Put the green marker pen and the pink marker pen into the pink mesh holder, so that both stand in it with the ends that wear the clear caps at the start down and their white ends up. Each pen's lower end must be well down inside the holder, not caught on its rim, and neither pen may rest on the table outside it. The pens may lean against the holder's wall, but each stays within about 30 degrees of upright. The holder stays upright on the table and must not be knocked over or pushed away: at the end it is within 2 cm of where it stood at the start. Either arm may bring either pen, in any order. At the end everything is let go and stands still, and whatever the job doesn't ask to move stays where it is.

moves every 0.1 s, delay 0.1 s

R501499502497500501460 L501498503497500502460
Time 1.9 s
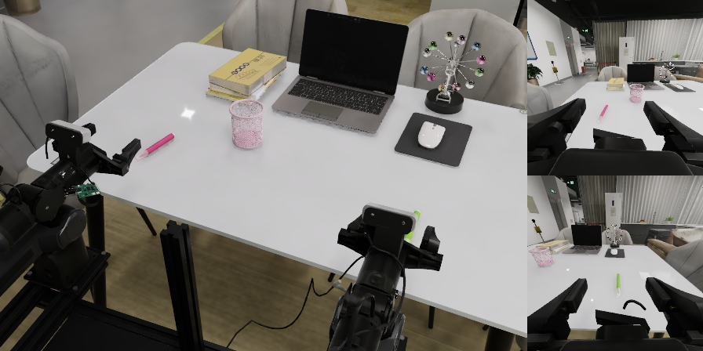C540 R553664410536517592593494465090 L425656466543498590590507458090

R501498503494500503460 L501497505494499505460
R504496508489501505467 L503493512490498509467
R506490511486501507487 L504484517488498511486
R508488516485501507500 L505478523488498512495
R509490518484501508500 L506479527488499512500
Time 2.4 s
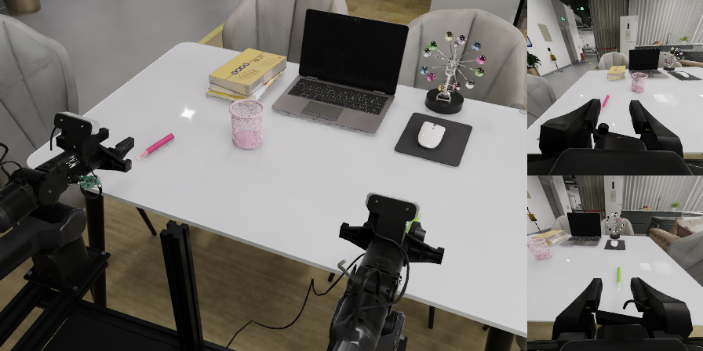C540 R553664412534532588594495465042 L426658470540518590590510458043

R511494521484502508500 L507485531487499513500
R513496522484502508500 L508488534486499513500
R514500524484502509500 L508493537486500512500
R516503525483502508500 L508497539486500512500
R516506526484502508500 L508502541487501511500
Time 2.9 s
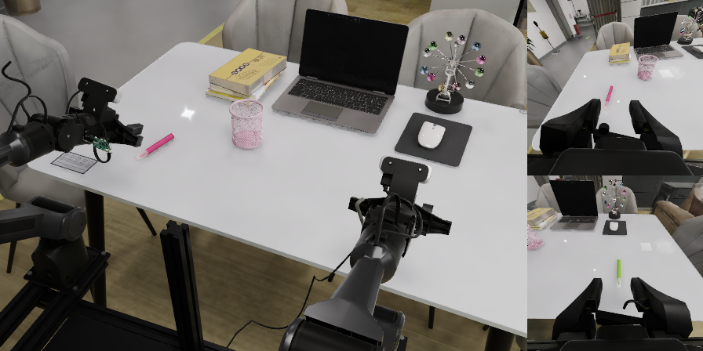C540 R557664421530557577594498465042 L429659482533547582588517455043

R516509526484502508500 L508505541487501509500
R512505518489502505500 L506500530492500505500
R512508517490503505500 L506503528492500505500
R513511518489503505500 L505506531491500505500
R511509517490502505500 L504504528492500505500
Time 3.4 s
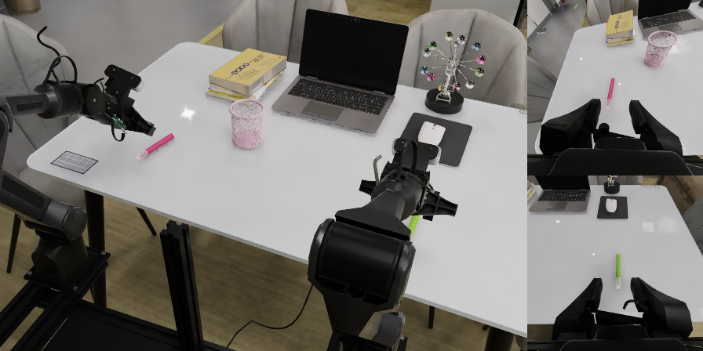C540 R562669430525574562593500463042 L431667495526567569585519450043

R511512516490501505500 L503507528492501505500
R511513515490501504500 L503510528492501505500
R511513515490501504500 L503511528492501505500
R507505508494501503500 L503501518496500502500
R506503505495501502500 L502498515497500501500
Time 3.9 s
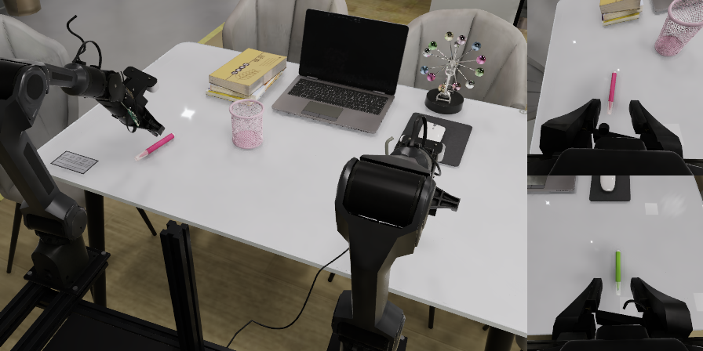C540 R566677438520584550593500463042 L432677506520580557583518446043

R506503504495501502500 L501497514498501501500
R506503504496502502500 L501497514498501502500
R505502503496501502500 L501495512499501501500
R505500502497501501500 L502493510499500500500
R504496500 L501489508
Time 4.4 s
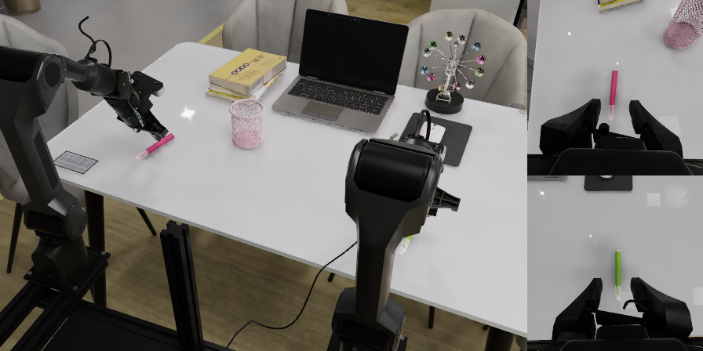C540 R568681441517588544593501462042 L432683510517584551581517444043

R503495499498501501500 L502487507501500500500
R503495499 L501487507501500500500
R503496500498501501500 L501488507
R503497500 L501488507500500500500
R503496499498501501500 L501487507
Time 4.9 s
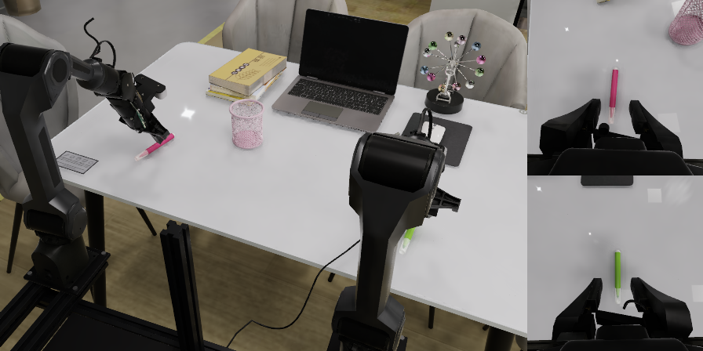C540 R569683442516589542592501462042 L432687512516586548581516444043

R502493498 L501484506
R502491498 L501482504
R501491497 L501481504
R501491496 L501481504
R501491496 L501481504
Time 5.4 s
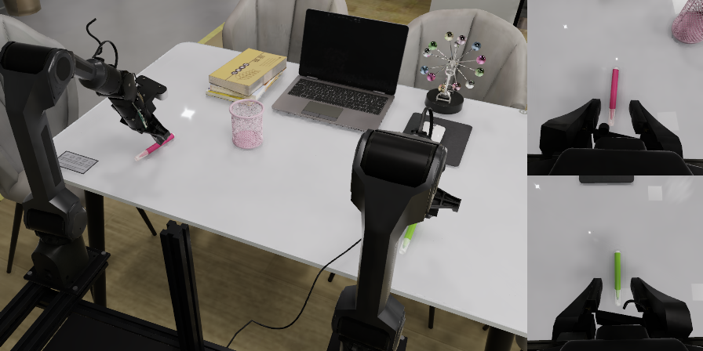C540 R569684443516590541592501462042 L432688513516587546581516443043

R501491496 L501480503503500499500
R501491496 L501480503503500499500
R501491496 L501480504503500499500
R500491497 L501480503503500499500
R500491498 L501480503503500499500
R500491498 L501480503503500499500
R500491498 L501480503503500499500
R500491498 L501480503503500499500
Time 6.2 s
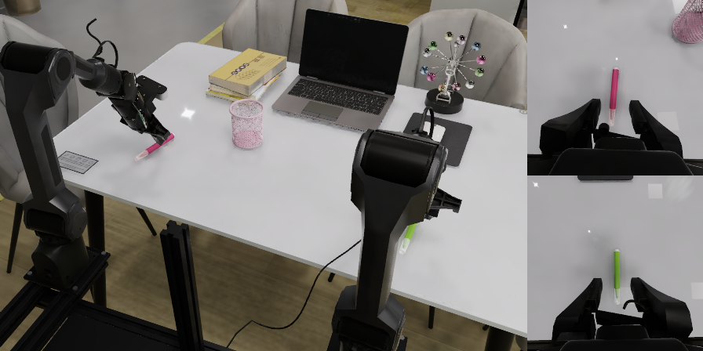C540 R569684442516590540592501461042 L432688513516587546581516443043

R500491499 L501483503
R500491499 L500488502
R500491499 L500493501
R500491498 L500496500
R500491498 L500496501
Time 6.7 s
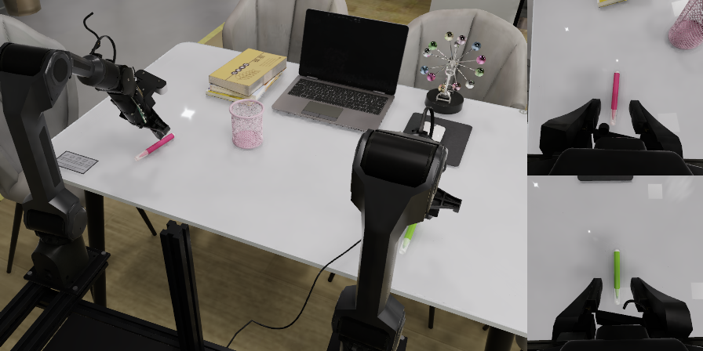C540 R569684442516590540592501461042 L432684513516586548581516444043

R500492499 L500496501
R500492499 L500496501
R501493499 L500496501
R500493499 L501495501
R500493499 L501496501
R500493499 L501496501
R500493499 L501496501
R500493499 L501496501
R501494499 L501496501
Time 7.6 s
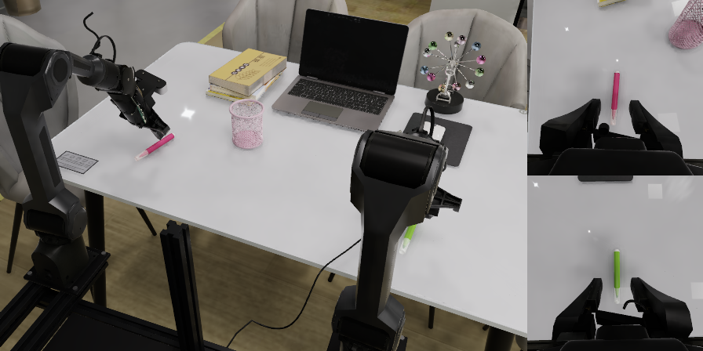C540 R569683442516590540592501461042 L432684513516586548581516443043

R501496499 L501496500
R501498500 L500497500
hold
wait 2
R504504505495501502500 L504504507495500501500
R507509511490501505500 L508508513490500502500
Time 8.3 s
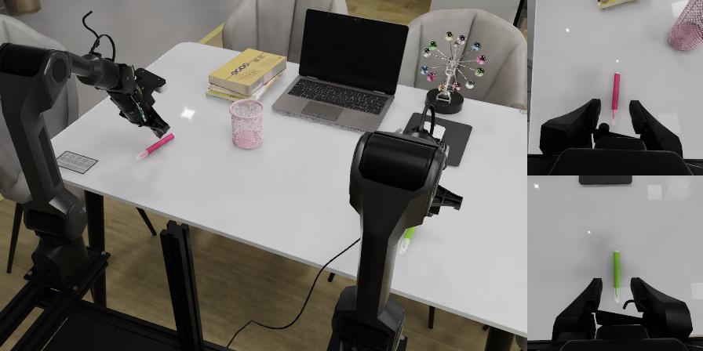C540 R570681442516590540592501461042 L432683514516586548581516444043

R510516516484501508500 L511514518484500504500
R511522516480501510500 L511519518480501505500
R509525513478501511500 L510522514477501506500
R507525508477501511500 L510522510476501506500
R503526502477501511500 L508524504476500507500
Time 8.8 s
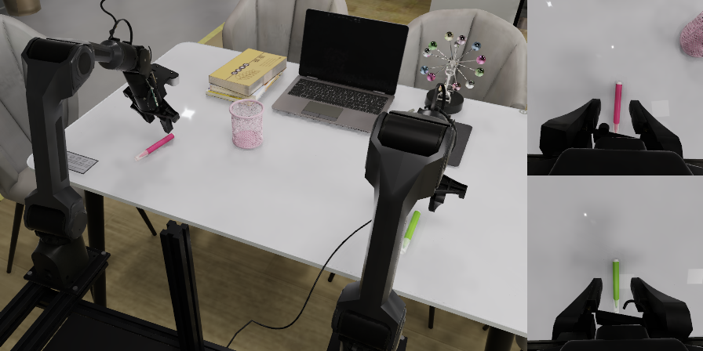C540 R574687451507598520592502460042 L436688524512595529580508441043

R500525497477501511500 L506525499475500508500
R498523492480501510500 L503523495479500507500
R496520489483501508500 L501520492482500506500
R496517488487500506500 L500517491487500505500
R495515488490500505500 L499516490490500504500
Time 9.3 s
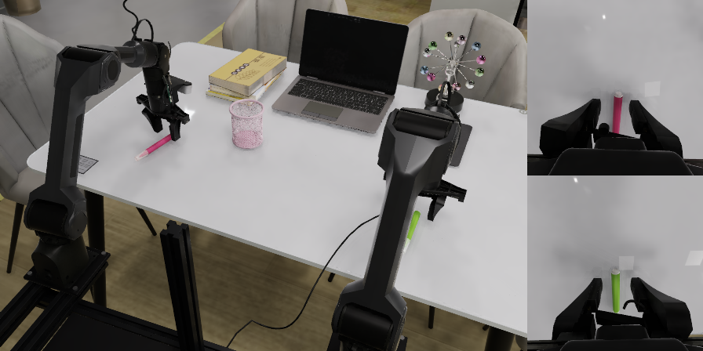C540 R576696454496600498591503459042 L438698528505600505580499440043

R495512489492500504500 L500513489492500503500
R495509489493500503500 L500510488493500502500
R495505489493500503465 L499508488494500502466
R495505489494500503465 L499507487494501502466
R495505488494500503480 L499506486494500501480
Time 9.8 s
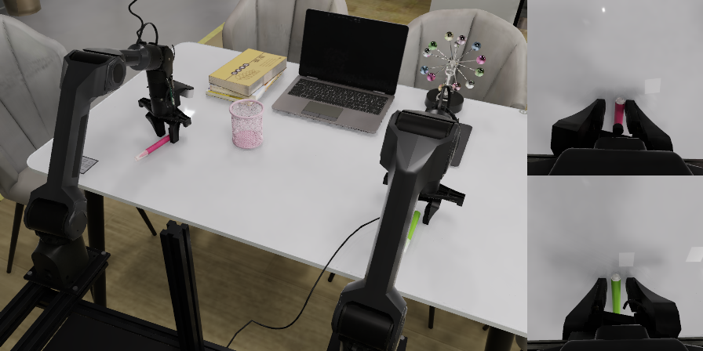C540 R576699455494600494591503459020 L438700529502600502580499440021

R495505486493500503495 L500506485493501501495
R495505486493500503500 L499507485493500501495
R495505486494501502500 L499507485493500502495
R495493487497501501504 L499493485496500501490
R495481488500500499500 L499480485499500500490
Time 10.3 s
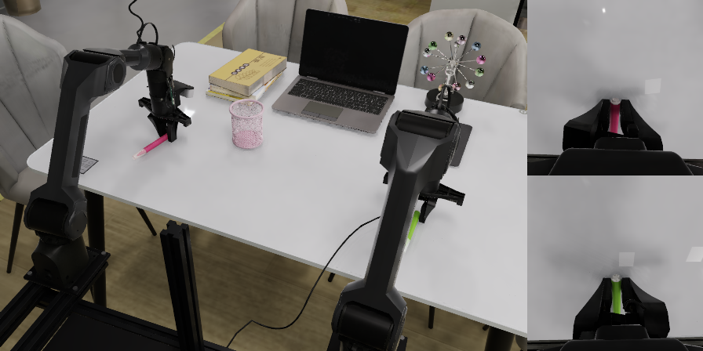C540 R576699455494600494591503459012 L438700529502600502580499440013

R493462491507499496500 L503460485505501498504
R490444497513498494500 L507441488511501495500
R485441503517496493500 L513435490516502493490
R480445508518495493500 L518438493518502492490
R474452512518494494490 L524444493519502491504
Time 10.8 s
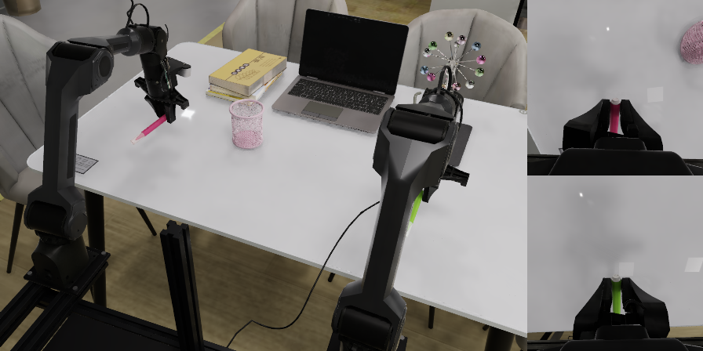C540 R575683455501599510592503461012 L440683528507598517579505439013

R471455515519493495490 L529448493519502490500
R467457519519491496504 L535451494519503489490
R465458522520490496500 L538453495519504488490
R465464522518490497500 L535463496516504489504
R467470521516491498500 L530472496512504490500
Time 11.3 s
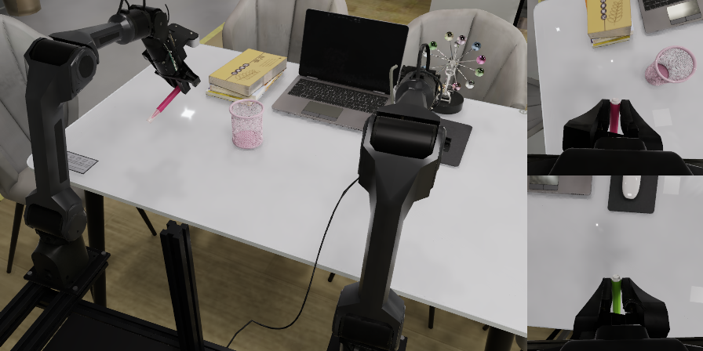C540 R563665463506593537596505473012 L452662528520588543578513438013

R470475519514492498500 L525479496509503491490
R479483513510495499500 L518486497506502493490
R482486511509496499500 L514490497505501495504
R484488510508496500500 L512492498504501496500
R484487511508496500500 L511492498503501496490
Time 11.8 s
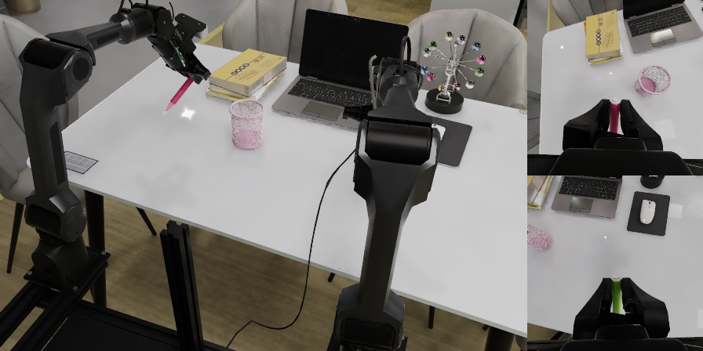C540 R554658469504587549598506482012 L459657527528582551576513437013

R485488510508496500500 L509492498503500496490
R487488509507497500500 L508492499503500496504
R489488508507498500500 L508492499503500496500
R490489507506498500500 L506494498503501497490
R491489507506498500500 L505494498503501497490
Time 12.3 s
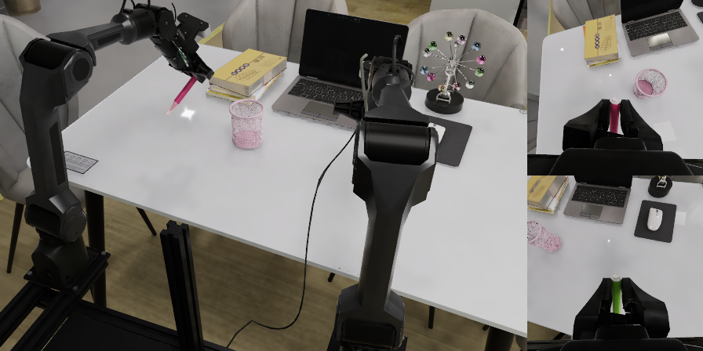C540 R550657472501584554599507487012 L461656527529580552576513437013

R490489508507498500500 L505494498502500497504
R490488509507498500500 L505494498502500498500
R493489507506499500500 L505494498502500497490
R495490505505499500500 L504494499502501497490
R496491504505499500500 L504494499502501498504
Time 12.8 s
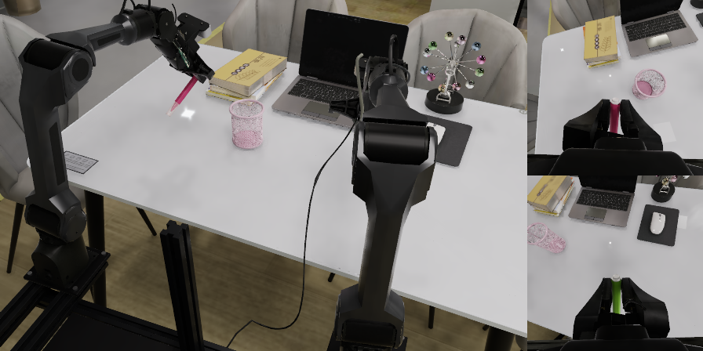C540 R548656473500583556599507489012 L461656527530580552577513437013

R497491504505499500500 L504494499
R497491504505500500500 L504494499502501498490
R497491504505500500500 L503494499
R497491503504500500500 L503494499502501498504
R498491503504500500500 L503494499
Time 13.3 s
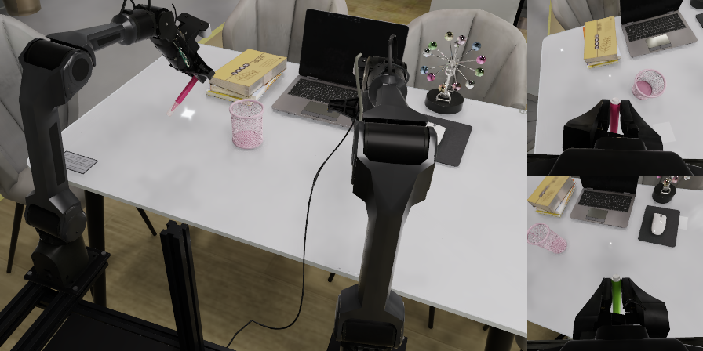C540 R547656473500583556599507489012 L461656527530580552577512437013

R498491503504500500500 L503494499502501498490
R498491503504500500500 L503494499
R497492503504500500500 L504494499502501498504
R497492503504499500500 L504494499
R498492503504500500500 L504494499502500498490
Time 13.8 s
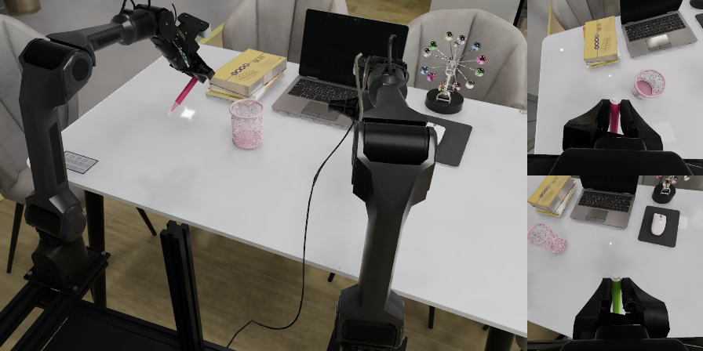C540 R547656473500583556599507489012 L461656527530580552577512437013

R498493503504500500500 L503494499
R498493503504500500500 L503494499502501498504
R498493502503500500500 L503494499
R498494502 L503494499502501498490
R498494502 L503494499
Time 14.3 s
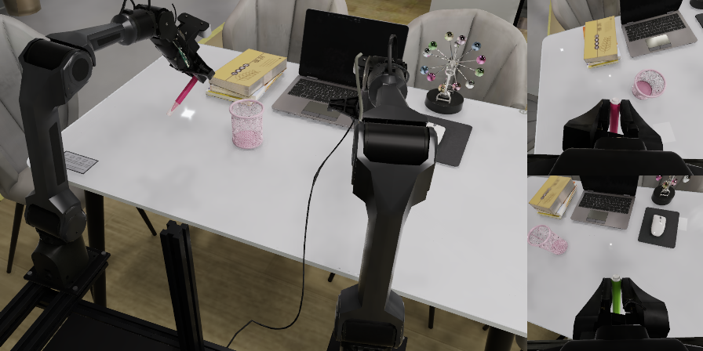C540 R547655474500582557599507489012 L461656527530580552577512437013

R498494502 L503494499502501498504
R498494502 L504494499
R498494502 L504494499502501498490
R499494502 L504494499
R499494501 L503494499502500498504
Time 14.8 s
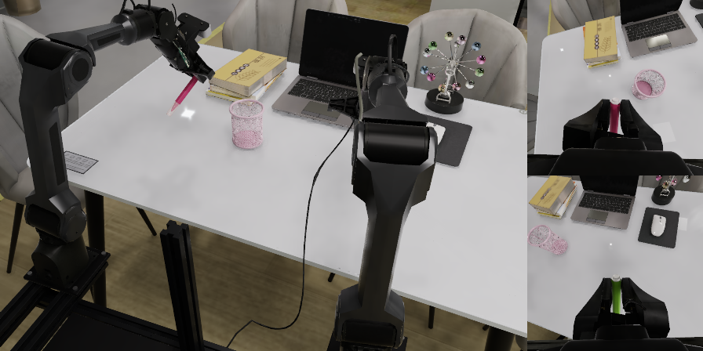C540 R547655474500582557599507489012 L461656527530580552577512437013

R499494501 L503494499
R499495502 L503495499502501498490
R499495502 L503496499
R499495502 L503496500502501499504
R499495502 L503497499
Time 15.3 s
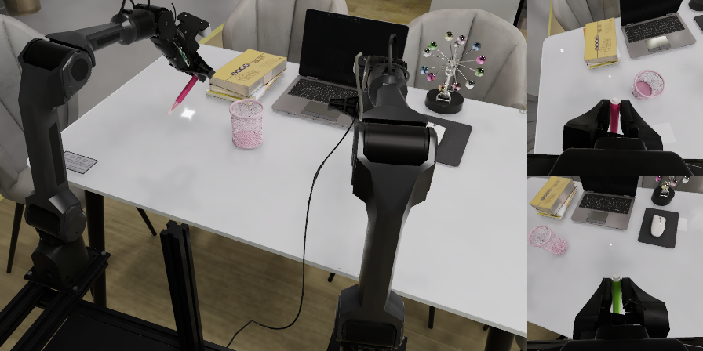C540 R547655474500582557599507489012 L461655527530579552577512437013

R499495502 L503497499501500499490
R499496502 L502497499
R499496502 L502497499502501499504
R499497501 L502497500
R499497501 L502497500502501499490
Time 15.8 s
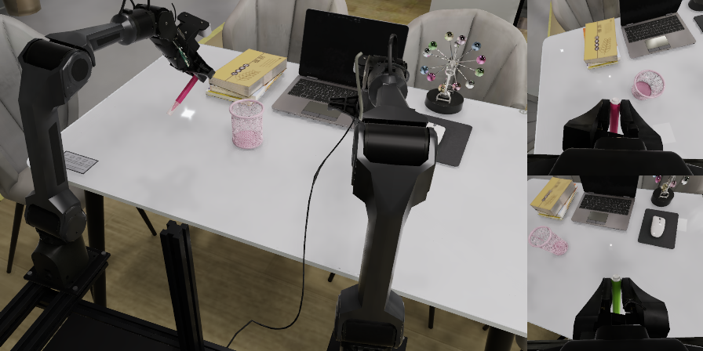C540 R547654474500582558599507489012 L461655527531579552577512437013

R499497501 L502497500
R500498501 L502497499501500499504
R500498501 L502497499
R500498501 L502497499501500499490
R499498501 L502497499
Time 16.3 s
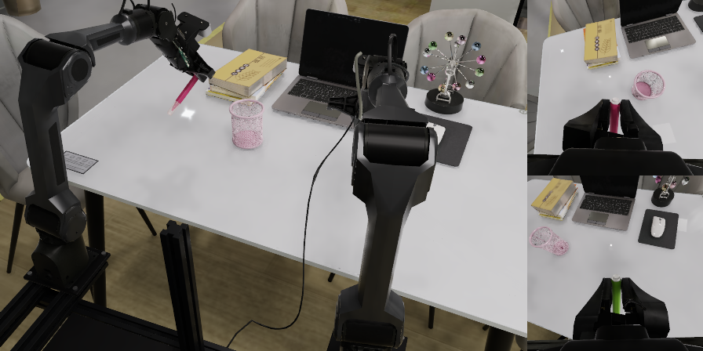C540 R547654474500581558599508489012 L461655527531579553577512437013

R499498501 L502497499501501499504
L502497499
R494498509504498500500 L507493503504500497490
R489497518506497500500 L511490507507499494490
R481496527509496499500 L517485511510499490504
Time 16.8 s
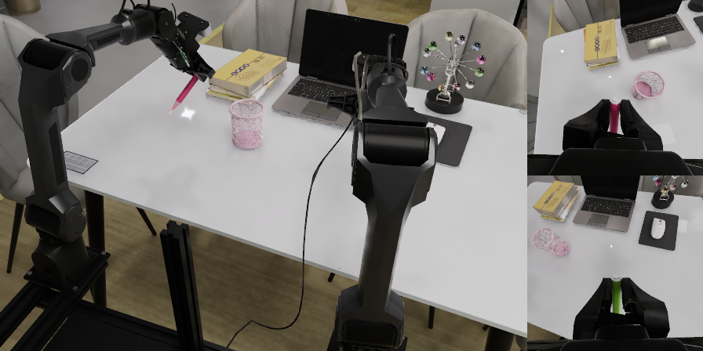C540 R546653475500580560599508490012 L462655527531578554577512437013

R476498533510495499500 L520483513512498488500
R474500536511495499500 L521482513513498487490
R472499536511494500500 L522481512513498487490
R471498535511494500500 L522479512513498486504
R470497534512494500500 L522478511513498486500
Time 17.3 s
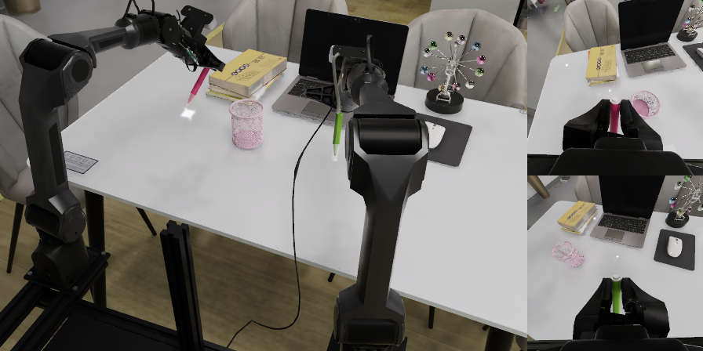C540 R535653487494571570600509500012 L469650532539565565580511441013

R468496532512494500500 L523477511514498484490
R468495529512495501500 L524478510514498483490
R476494522510497501500 L519482508512499486504
R482494517508497500500 L520483506513499484500
R486493514507498499500 L521482505514500483490
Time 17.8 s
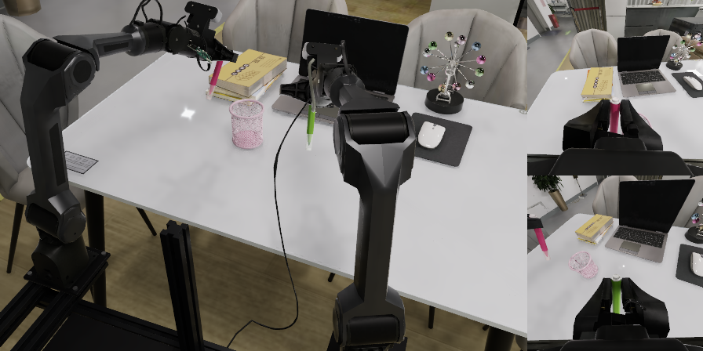C540 R522654497487562578599511508012 L476644536547547575583504445013

R492493511506498499500 L518484504512500485490
R497493507505499499500 L517485501512500485504
R499493505504499499500 L516485499512500485500
R500493504503500499500 L515486498512500485490
R500493504503500499500 L510486498510500489490
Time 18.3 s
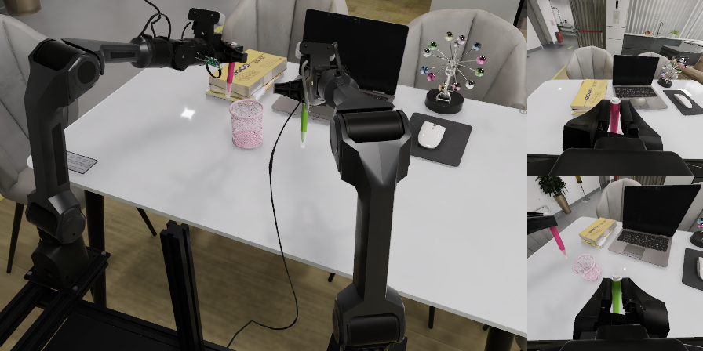C540 R519654499486560579599510510012 L483643536553529579584496445013

R500493504503500500500 L508487497509500489504
R501494503503500499500 L507487496508500488500
R501495503503499499500 L508487495508501487490
R500495503503499499500 L507488496508501489490
R500495503503499499500 L506487495508501490504
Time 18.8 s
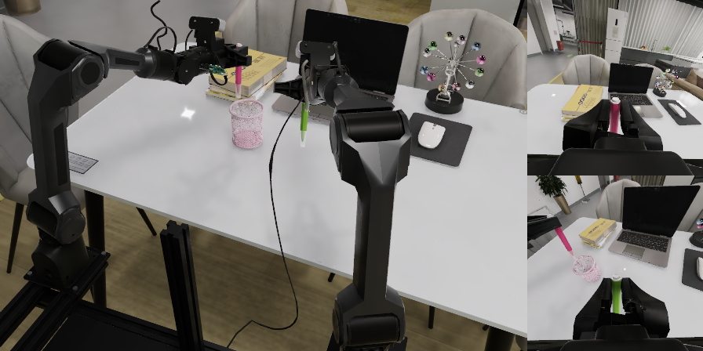C540 R519653500486559579599510510012 L485643535556518581583490445013

R501494503 L506487494508501491500
R501495503 L505487495507501493490
R501495503 L504487496506501495490
R501495503 L503488498505501496504
R501495503 L502488498505501497500
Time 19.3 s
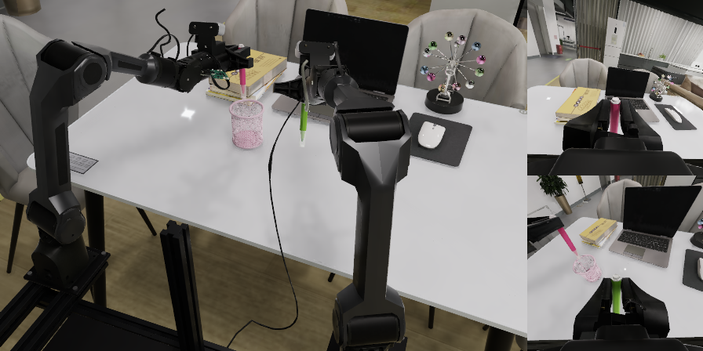C540 R519653500486559579599510510012 L486643534557512581582487445013

R501495503 L502488498505501497490
R501495503 L502488498505501497490
R501495503 L502488498505500497504
R501496503 L502488498505500497500
R501497502 L502488498505500497490
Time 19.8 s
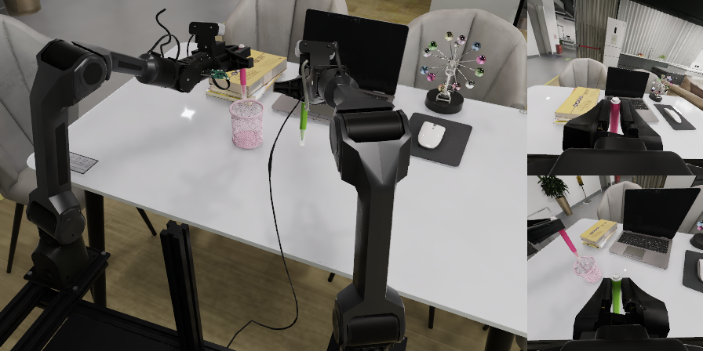C540 R519653500486558580599510510012 L487643534557512581582486444013

R501497501 L501488499505500497490
R501498501 L501488499505500497504
R501498501 L501488499505500497500
R501498501 L501488499505500497490
R501498501 L501488499505500497490
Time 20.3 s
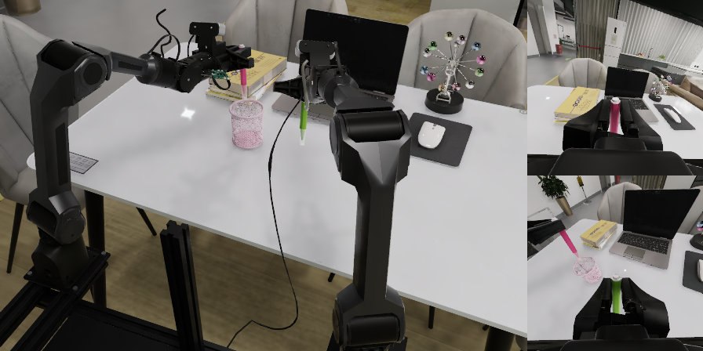C540 R519653500486558580599510510012 L487643534557512581582486444013

R501498501 L501488499505500497504
R501498501 L501490499504500498500
R501498501 L501493499503501499490
L500496499
L500497499501500499504
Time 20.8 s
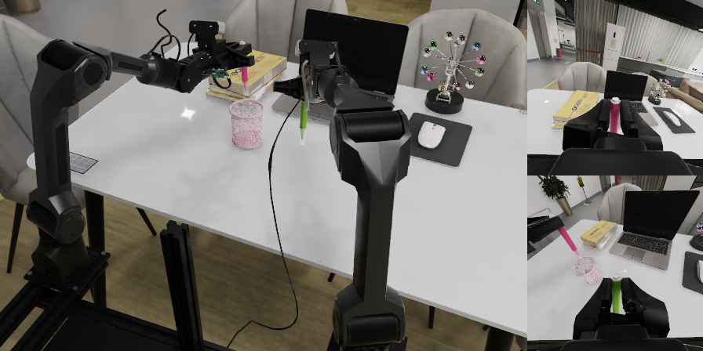C540 R519652500486558580599510511012 L487641534557508582582486444013

L499497499
L499497499501500500490
L500497499
L500497500501500499504
L500496499
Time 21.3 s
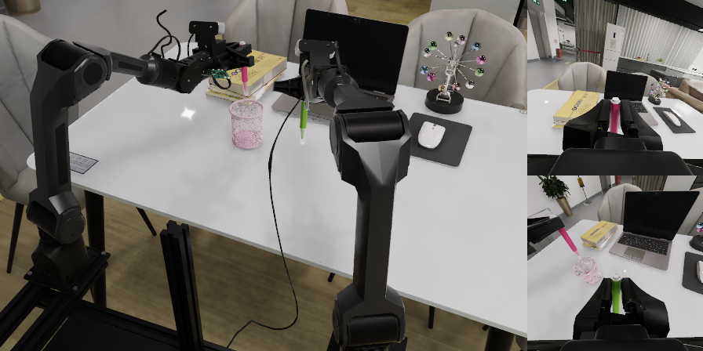C540 R519652500486557581599510511012 L487641534557508582582487444013

L500496499501500499490
L500497499
L500497500500500500504
L500497499
L498503495503500498490
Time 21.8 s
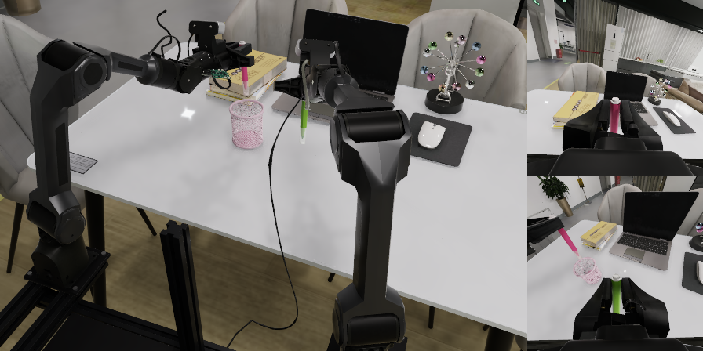C540 R519652501486557581599510511012 L487641534557507582582487444013

L496508491506500496490
L497521492506500497504
L499531495504500498500
L501540497501501499490
L501529498
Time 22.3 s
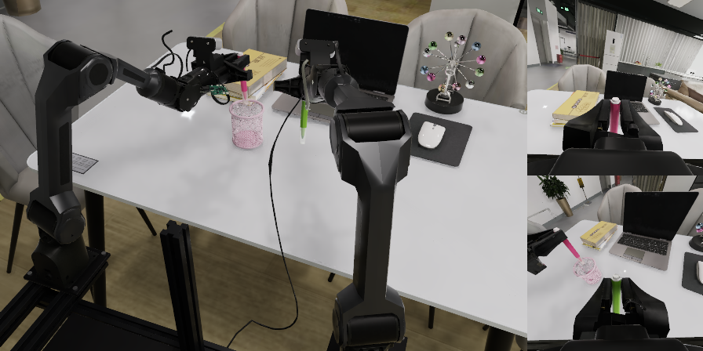C540 R519652501486557581599510511012 L486648531557501582581487443013

L503528500499501501504
L504531502498501502500
L505528501498501502490
L504526501
L505521501499501501504
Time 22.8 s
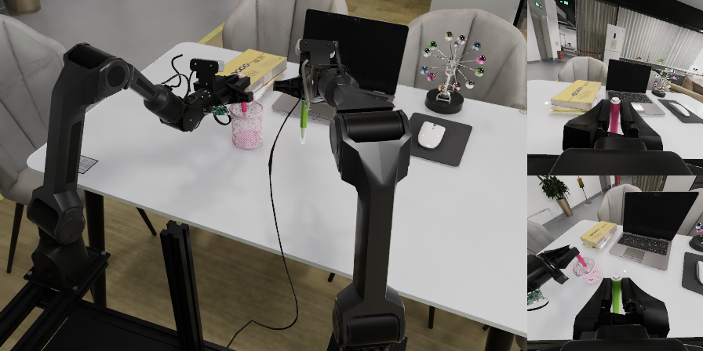C540 R519652501486557581599510511012 L486662532557505582582488444013

L504516502499501501500
L504512502499501501490
L504505502
L504501502500501500504
L504496501501501499522
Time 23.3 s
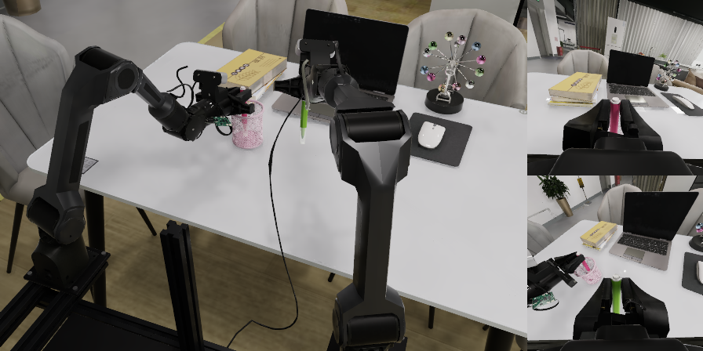C540 R519652501486557581599510511012 L487670533557509582582488444013

L503494501501501499521
L503494501501501499512
L503494501
L503494501
L503494501
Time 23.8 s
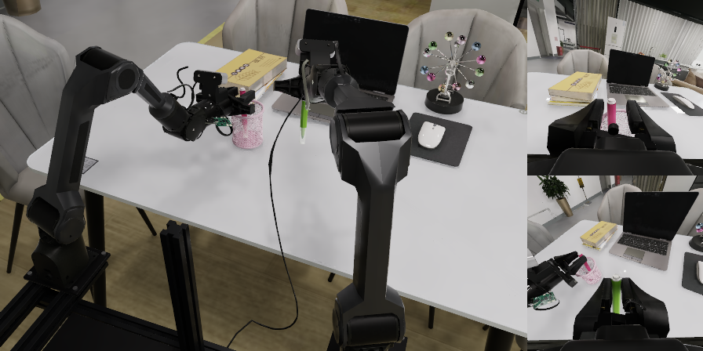C540 R519652501486557581599510511012 L487670533557509582582488444033

L499488497499501501500
L495483493497501503500
R495496507503500501500 L485479488493500508500
R491492514506500501500 L476479483489499512500
R483486523511499503500 L471486482486499514500
